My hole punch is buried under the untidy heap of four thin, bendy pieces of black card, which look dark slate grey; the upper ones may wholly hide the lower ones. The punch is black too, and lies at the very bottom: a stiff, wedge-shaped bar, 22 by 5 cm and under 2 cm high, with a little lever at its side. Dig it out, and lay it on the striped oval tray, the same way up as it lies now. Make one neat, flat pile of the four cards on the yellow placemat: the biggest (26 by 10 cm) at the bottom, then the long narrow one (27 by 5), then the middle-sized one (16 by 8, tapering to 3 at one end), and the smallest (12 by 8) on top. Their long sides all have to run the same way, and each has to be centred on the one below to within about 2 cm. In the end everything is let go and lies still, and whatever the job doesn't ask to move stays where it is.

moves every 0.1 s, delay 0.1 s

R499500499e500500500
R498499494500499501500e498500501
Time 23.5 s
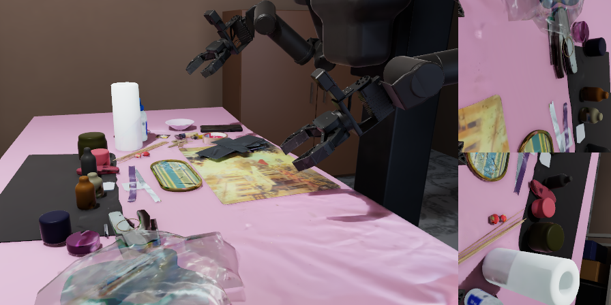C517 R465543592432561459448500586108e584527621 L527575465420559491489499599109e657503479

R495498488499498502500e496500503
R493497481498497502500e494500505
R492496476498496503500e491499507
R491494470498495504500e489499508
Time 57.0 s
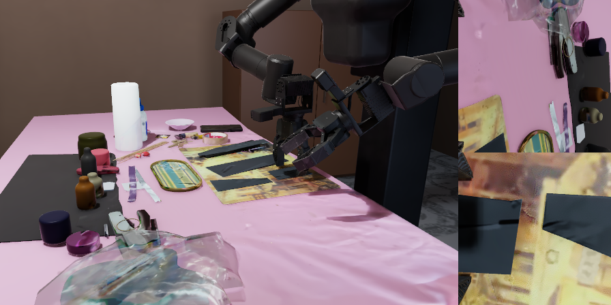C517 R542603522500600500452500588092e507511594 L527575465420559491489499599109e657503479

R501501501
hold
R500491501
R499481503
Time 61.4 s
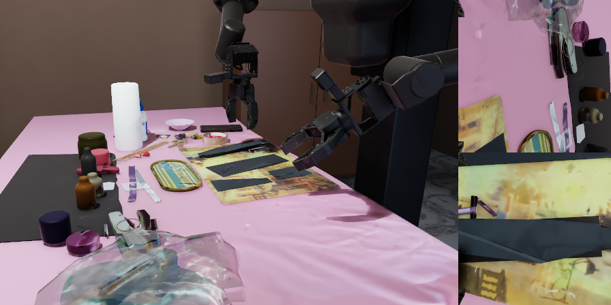C517 R508586577501600500449500586108e512475644 L527575465420559491489499599109e657503479

R498499500
hold
hold
hold
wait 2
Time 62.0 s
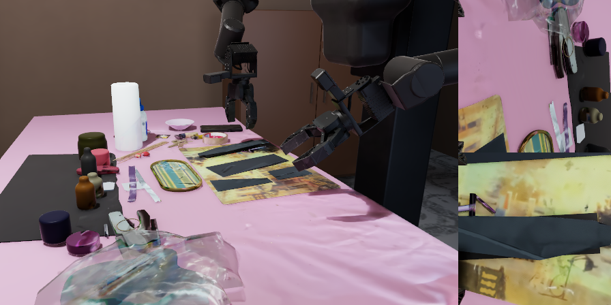C517 R508586577500600500449500586108e512475644 L527575465420559491489499599109e657503479

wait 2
R499510499500500500468
R498518498500501501468
R501518499500501500472
R504516500500501499474
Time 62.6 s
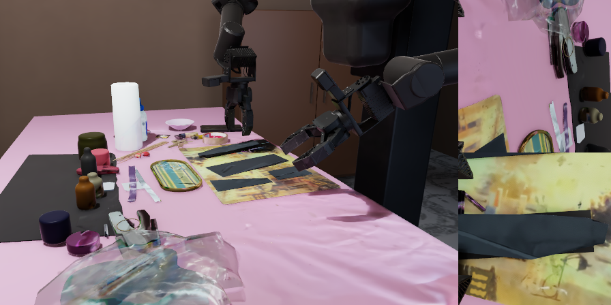C517 R507590576499600500450500587079e511477643 L527575465420559491489499599109e657503479

R502514500500501499485
R503513500501501499490
R503510501
R503508501
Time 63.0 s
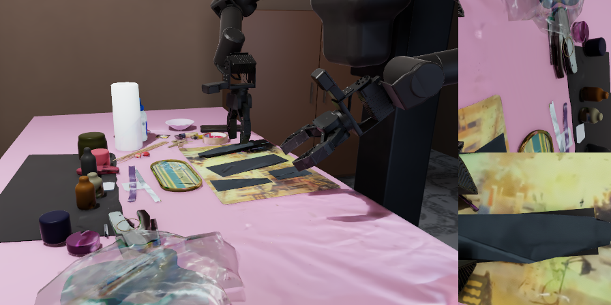C517 R507594576499600500451500587065e510479641 L527575465420559491489499599109e657503479

R502508501
R502508500
R503507501
R503506501
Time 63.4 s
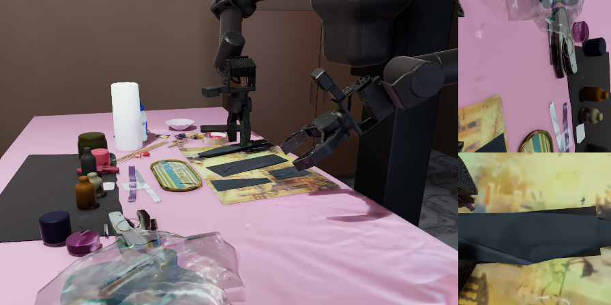C517 R507597576499600500451500587065e510480640 L527575465420559491489499599109e657503479

R503506501
R502505500500500500465
R502503500500500499465
R503502500500500499473
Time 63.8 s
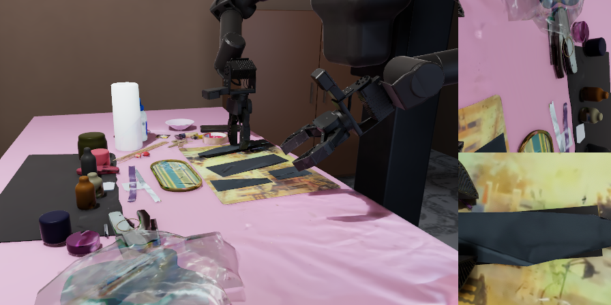C517 R506598576499600500451499587049e510481640 L527575465420559491489499599109e657503479

R503502500500500499482
R503502500500500499482
R503502500500500499482
R503501500
R503501500
R503501500
R503501500
R503501500
R503501500
R503501500
R503501500
R503501500
R503501500
R503501500
R503501500
R503501500
R503494500
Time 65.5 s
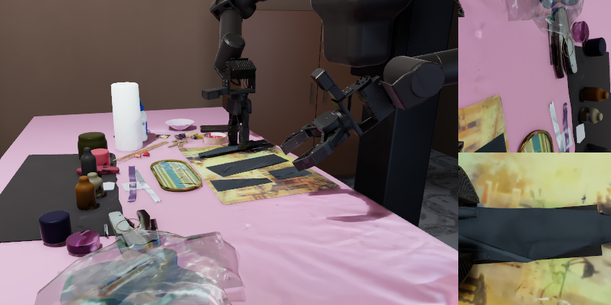C517 R506598576499600500451500587049e510480640 L527575465420559491489499599109e657503479

R503486500
R500469501
R498455500
R496469498
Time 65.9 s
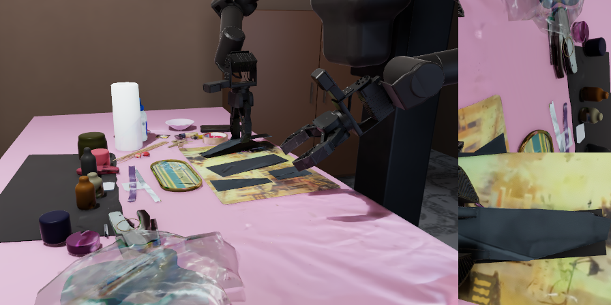C517 R508587576501600501451500587049e511477642 L527575465420559491489499599109e657503479

R495489497
hold
hold
hold
